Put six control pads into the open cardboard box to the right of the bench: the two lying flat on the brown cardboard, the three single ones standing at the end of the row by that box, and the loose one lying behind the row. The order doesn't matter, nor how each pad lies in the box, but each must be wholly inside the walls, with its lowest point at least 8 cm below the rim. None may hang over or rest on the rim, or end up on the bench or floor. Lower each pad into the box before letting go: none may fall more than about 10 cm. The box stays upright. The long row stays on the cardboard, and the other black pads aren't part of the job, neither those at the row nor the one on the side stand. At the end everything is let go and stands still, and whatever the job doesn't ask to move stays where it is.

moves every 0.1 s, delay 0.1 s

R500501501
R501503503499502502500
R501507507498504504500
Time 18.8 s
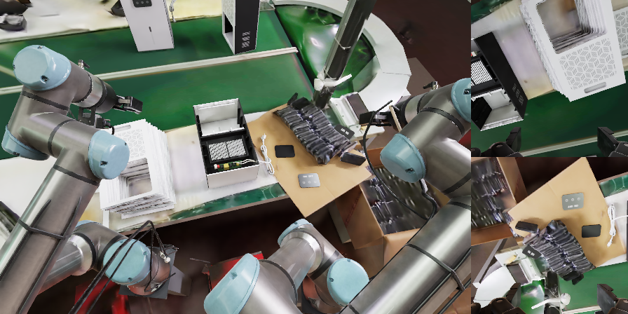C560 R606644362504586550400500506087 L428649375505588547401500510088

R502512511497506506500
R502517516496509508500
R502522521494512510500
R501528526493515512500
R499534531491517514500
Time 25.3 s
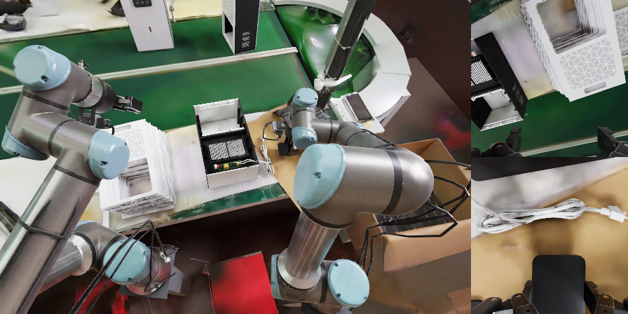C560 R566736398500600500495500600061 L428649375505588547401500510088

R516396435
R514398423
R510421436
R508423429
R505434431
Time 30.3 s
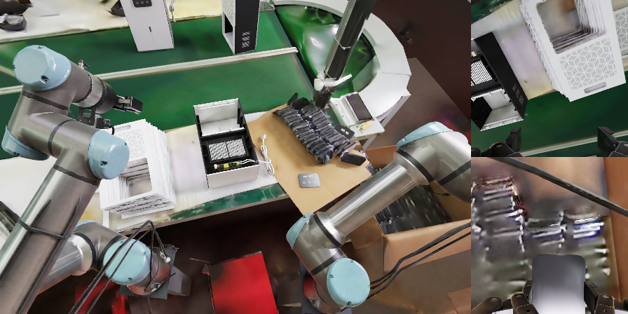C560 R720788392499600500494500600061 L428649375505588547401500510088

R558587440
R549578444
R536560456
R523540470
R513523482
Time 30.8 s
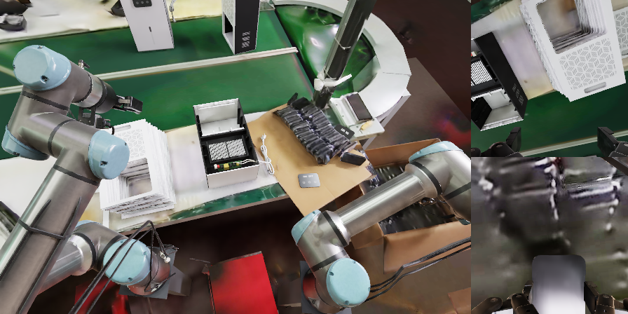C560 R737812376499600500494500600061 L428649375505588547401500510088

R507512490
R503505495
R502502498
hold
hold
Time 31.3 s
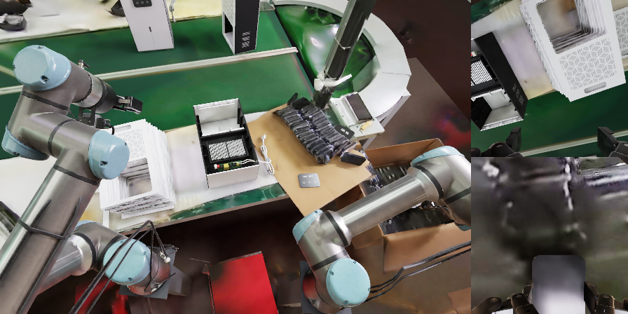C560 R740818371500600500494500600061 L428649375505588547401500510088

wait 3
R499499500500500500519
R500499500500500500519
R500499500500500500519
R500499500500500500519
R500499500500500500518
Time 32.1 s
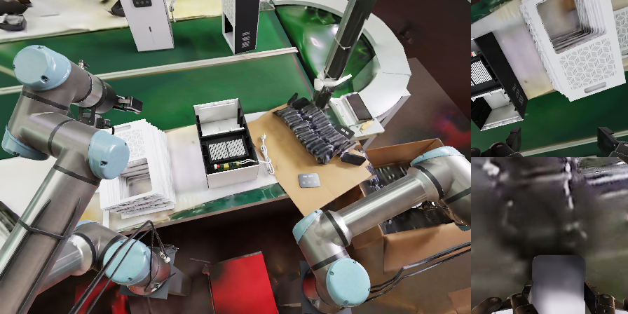C560 R740818371500600500494500600069 L428649375505588547401500510088

hold
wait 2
R498495503
R491482510
R480463521
R464440534
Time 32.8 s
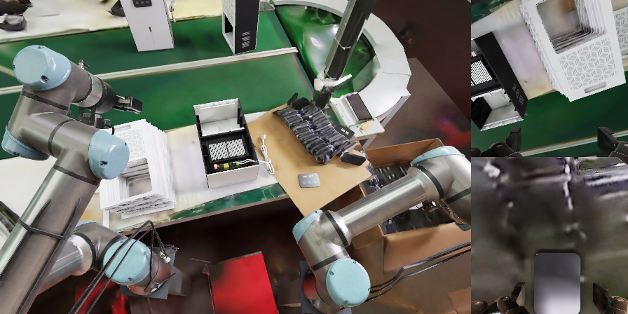C560 R740817372500600500494500600080 L428649375505588547401500510088

R446417545
R426395553
R437414543
R420402543
R402392541
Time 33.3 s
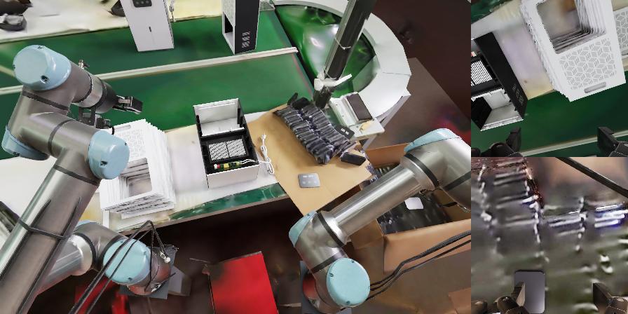C560 R725793384500600500494500600080 L428649375505588547401500510088

R417413532
R396400529500499500500
R421427519
R398414515
R421436509
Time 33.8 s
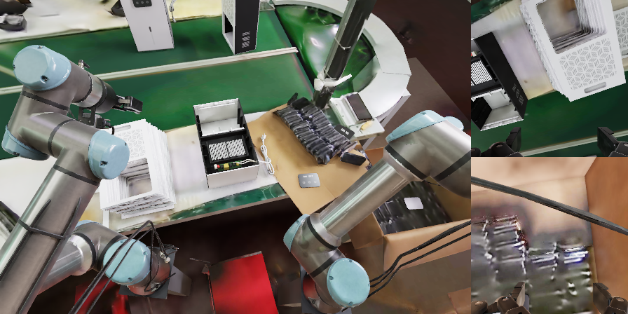C560 R699765394500600500494500600080 L428649375505588547401500510088

R395422504
R418441501
R393430492
R373424481
R394439481
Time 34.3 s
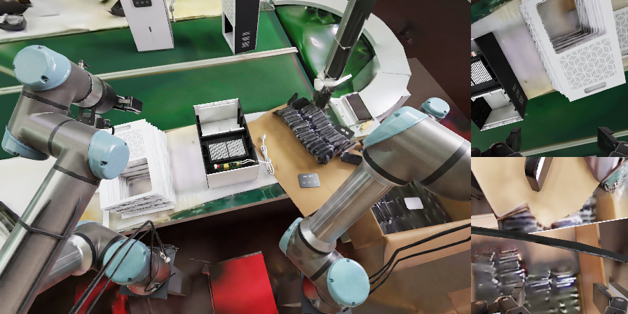C560 R674745396500600500493500600080 L428649375505588547401500510088

R380437470
R413457475
R401456465
R394458455
R387460445
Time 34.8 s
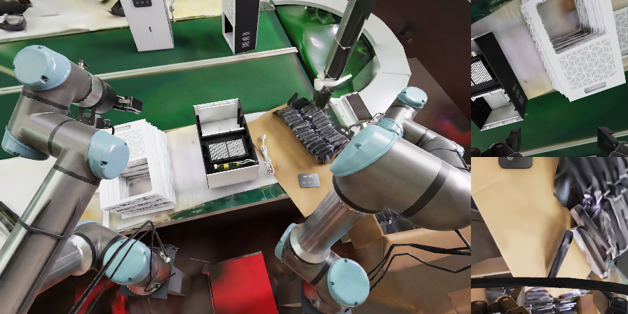C560 R642727389500600500493500600080 L428649375505588547401500510088

R411470454
R417476452
R428482454500499500500
R437487457
R451491465
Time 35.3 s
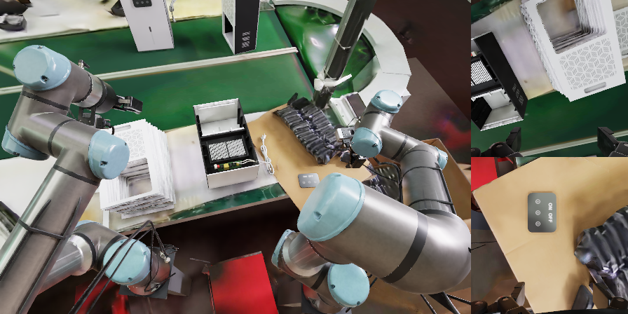C560 R611716374500600500493500600080 L428649375505588547401500510088

R467495476
R481498486
R490499493
R495500497
R498500499
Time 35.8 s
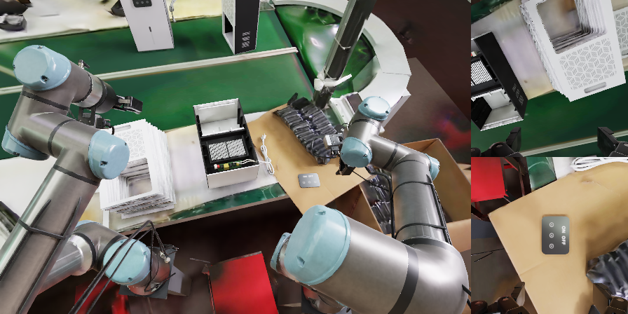C560 R601714367500600500492500600080 L428649375505588547401500510088

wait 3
R497509502
R490530505
R479558508
R467583507
R458598502
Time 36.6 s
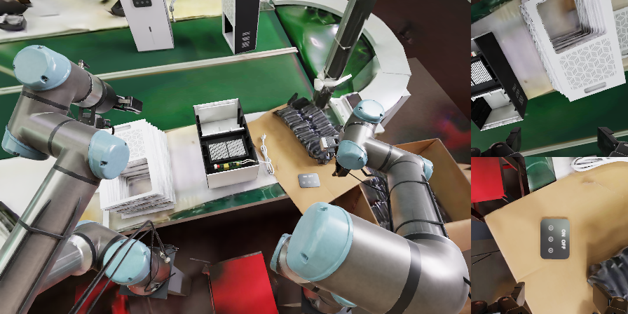C560 R599720368500600500492500600080 L428649375505588547401500510088

R455598495
R461581491
R472556491
R483533493
R491517496
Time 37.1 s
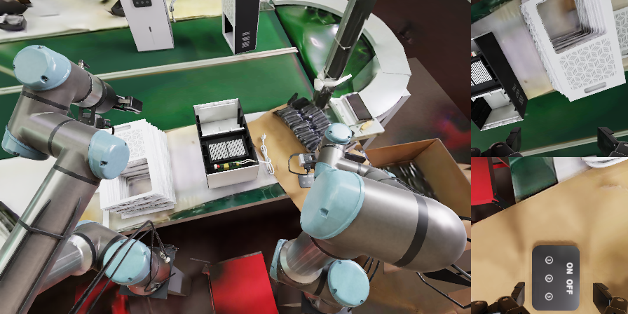C560 R587745367500600500492500600080 L428649375505588547401500510088

R496508498
R498504499
R499502500
hold
hold
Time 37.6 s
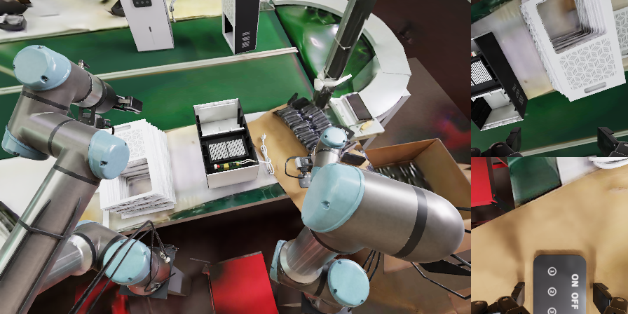C560 R585749367500600500492500600080 L428649375505588547401500510088

hold
hold
R501499500500500500460
R501499500500500500460
R501499500500500500460
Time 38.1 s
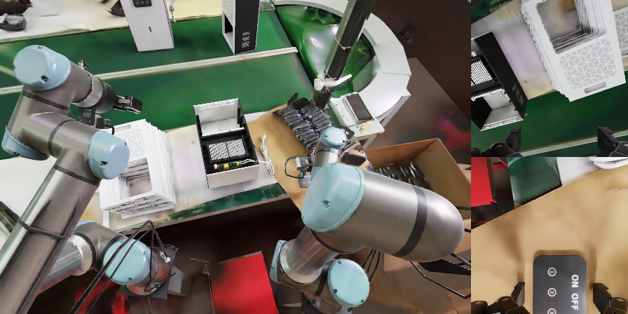C560 R585749367500600500492500600080 L428649375505588547401500510088

hold
R501499501500500500460
R500499501500500500460
R500499501500500500460
R507496497500500500460
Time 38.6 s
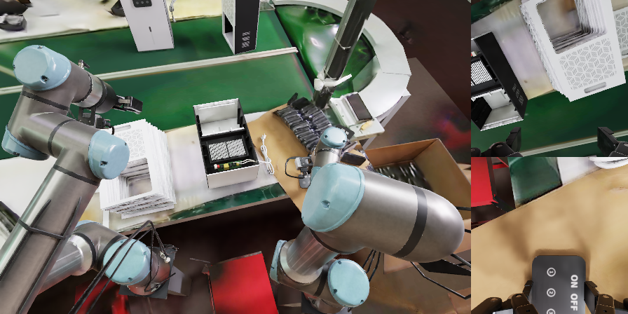C560 R585749367500600499492501600061 L428649375505588547401500510088

R523487484
R545477466500501500490
R563469442500502500490
R573465422500503500490
R571467408500504500490
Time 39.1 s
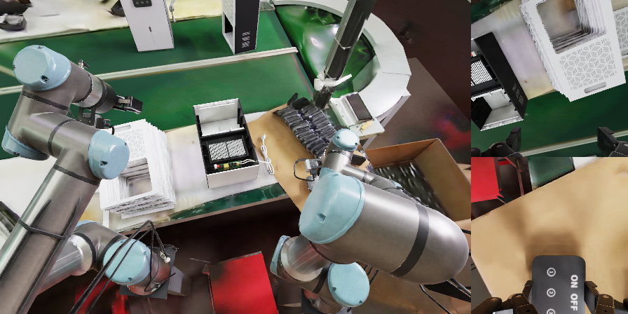C560 R595743360500600500493500600061 L428649375505588547401500510088

R561473404500504500490
R545481411500503500490
R529489430
R516496453
R507499472
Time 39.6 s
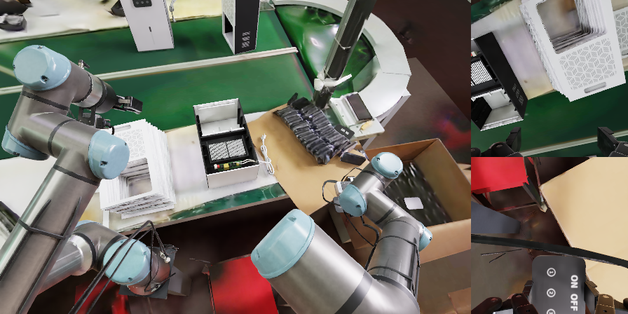C560 R612735336500600500496500600061 L428649375505588547401500510088

R503501485
R500501493
R499502496
R499502498
R499502499
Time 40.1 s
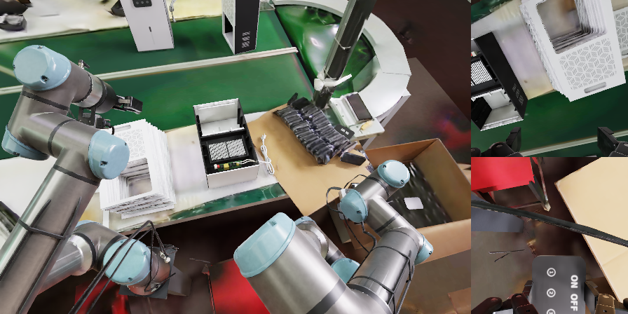C560 R614735329500600500497500600061 L428649375505588547401500510088

hold
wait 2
R502500502
R508499505
R517497511500501500490
R529496518
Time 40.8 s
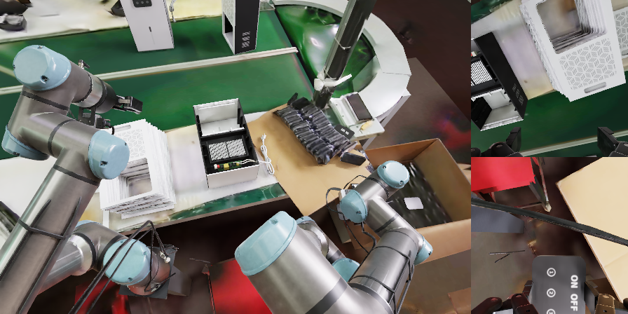C560 R614735329500600500497500600061 L428649375505588547401500510088

R542497526500502500490
R554500533
R566505540500503500490
R577512545500503500490
R587521550500503500490
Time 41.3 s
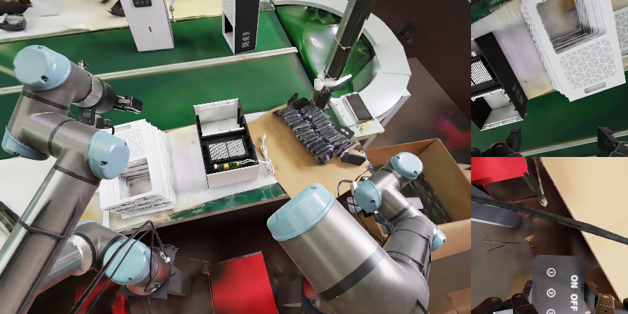C560 R627735337499600500498500600061 L428649375505588547401500510088

R595533552500504500490
R600546553500504500490
R603560552500504499490
R579551539
R579561536
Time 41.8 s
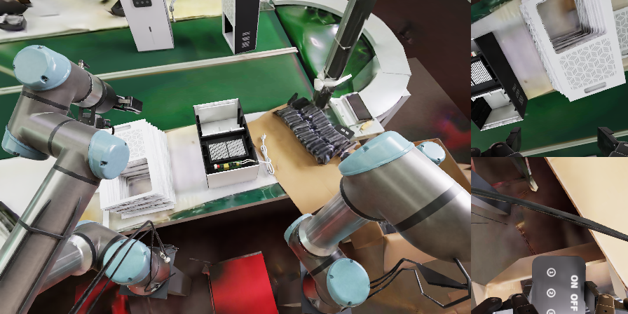C560 R654746352499600499502501600061 L428649375505588547401500510088

R578572533500503500490
R581587532500503500490
R582601530500504500490
R562582522
R557588518
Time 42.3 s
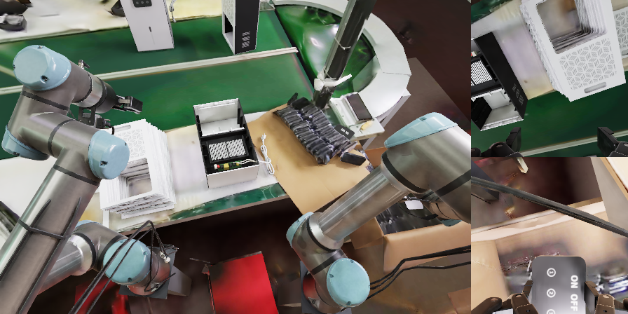C560 R678768362499600499505501600061 L428649375505588547401500510088

R550591514500503500490
R548598511
R543601508
R536598505500502500490
R528588502
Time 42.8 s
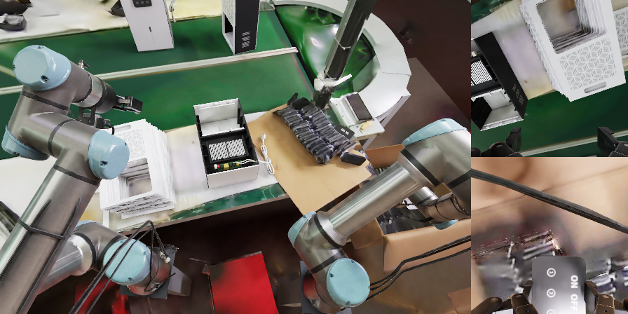C560 R693796366499600499508501600061 L428649375505588547401500510088

R521573500500502499490
R514553499
R509534499
R506519499
R504510500
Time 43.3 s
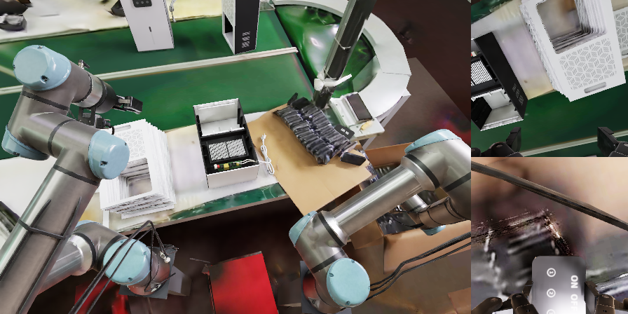C560 R698816366499600499509501600061 L428649375505588547401500510088

R503504500
R502502500
hold
hold
R500498500
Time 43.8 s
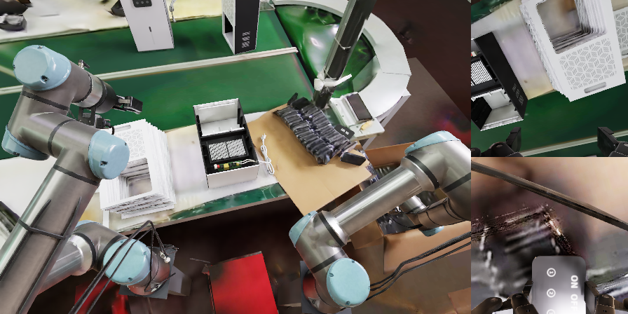C560 R699818366500600499510501600061 L428649375505588547401500510088

R500498500
hold
hold
hold
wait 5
R500500500501500500514
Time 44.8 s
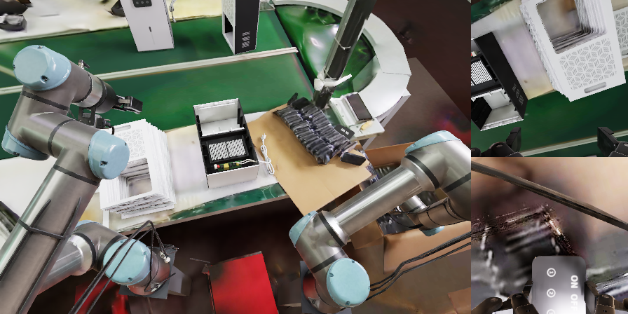C560 R699818366500600499510501600061 L428649375505588547401500510088

R500500500501500500510
R500500500500500500510
R500500501500500500510
R500500501500500500509
hold
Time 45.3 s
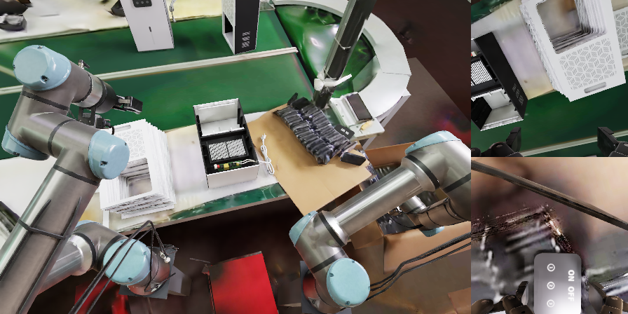C560 R699818366500600500510500600073 L428649375505588547401500510088

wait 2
R499492503
R495473509500501500500
R487444517500502500500
R475411525500504500500
R460382530500505500500
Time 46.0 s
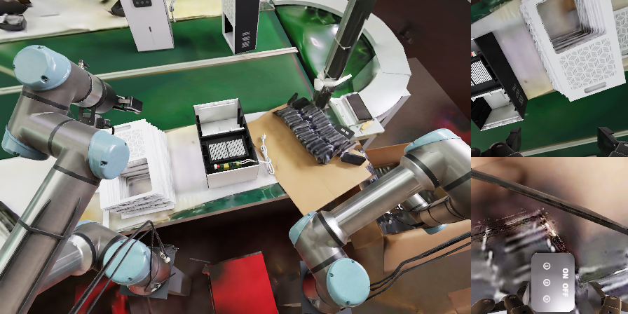C560 R698812368500600500511500599071 L428649375505588547401500510088

R464400524500505500500
R450386523500505500500
R437377518500506501500
R446401513500505501500
R434393508500505501500
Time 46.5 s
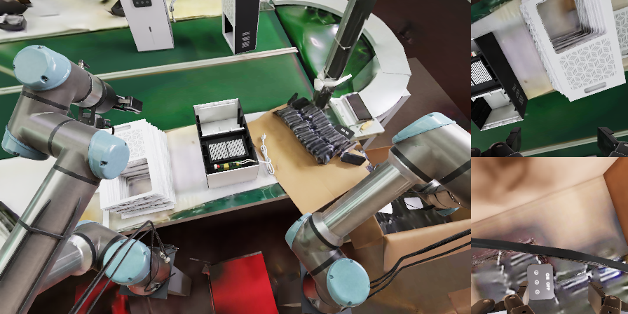C560 R686779376500600500516500599071 L428649375505588547401500510088

R427394501500505500500
R440418499500504500500
R437420494500504500500
R441432491500504500500
R450445491500504500500
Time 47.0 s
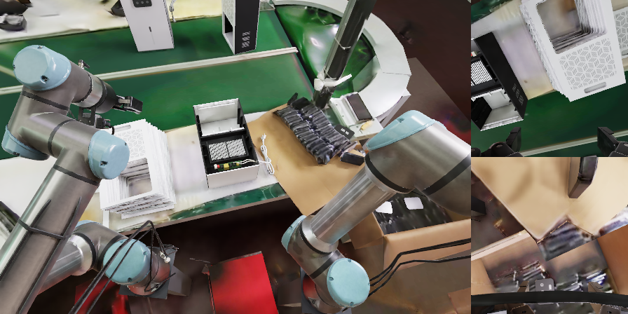C560 R668750378500600500521500598071 L428649375505588547401500510088

R464462492
R477478494
R487489496
R493496498
R496499498
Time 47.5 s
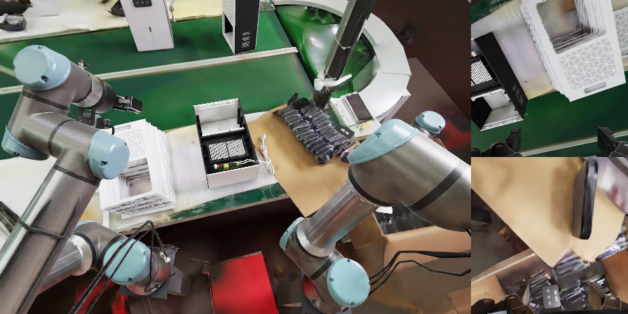C560 R658738376500600500523500597071 L428649375505588547401500510088

R498500499
hold
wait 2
R490490508
R465468526500502500500
R439445541500504500500
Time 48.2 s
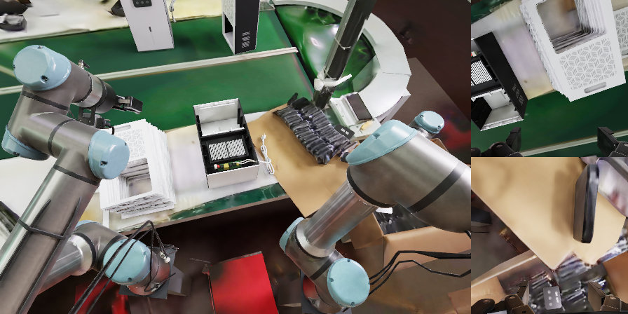C560 R656738376500600500524500597071 L428649375505588547401500510088

R432438544500504500500
R444449534500503500500
R462465522
R479480512
R490490506
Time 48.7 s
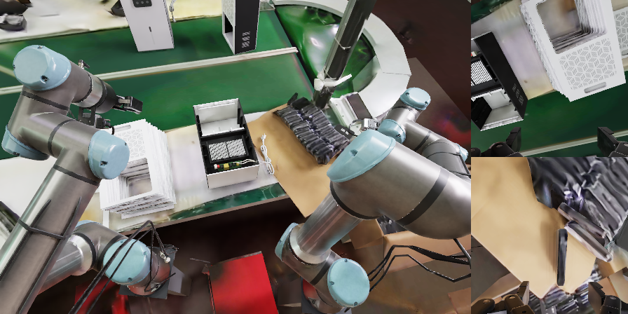C560 R640724386499600499527501596071 L428649375505588547401500510088

R496494504
R499497502
hold
hold
R502502499
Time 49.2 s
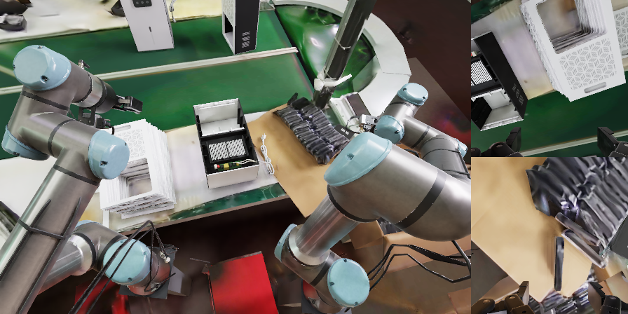C560 R638721387499600500527501596071 L428649375505588547401500510088

R502502499
R502502499
R501502499
R500502499
R499502499
hold
